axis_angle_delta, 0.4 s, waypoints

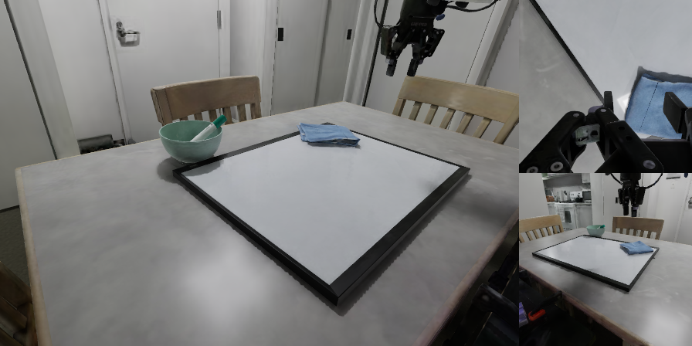R 533 -190 223, 3 -3 -100, 48 88 -1, 53. Camera 199 519 319, 67 -57 -48, -63 -78 5

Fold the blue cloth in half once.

position: 5.4 -1.2 -6.2; rotation: 0.13 0.13 -0.98 6.3; gripper: 4.7
